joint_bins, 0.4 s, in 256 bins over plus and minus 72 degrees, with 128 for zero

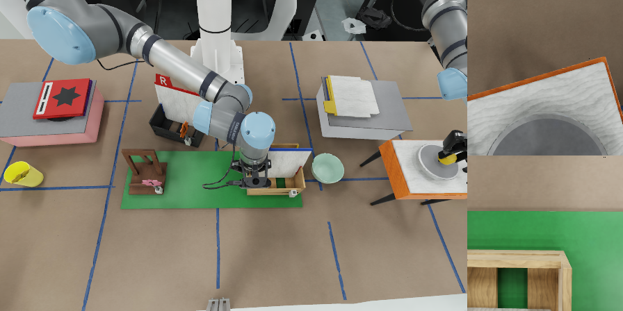R joints 37 -11 37 -76 117 65, 589 110 91, -4 4 -100, -3 -100 -4, 7. L joints -83 -110 -89 -81 -136 8, 629 659 269, 0 0 -100, -35 -94 0, 37. Camera 853 14 801, -42 6 -91, 5 100 4

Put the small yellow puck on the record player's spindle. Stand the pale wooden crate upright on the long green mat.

128 128 128 128 128 128 1 128 128 129 127 128 127 0
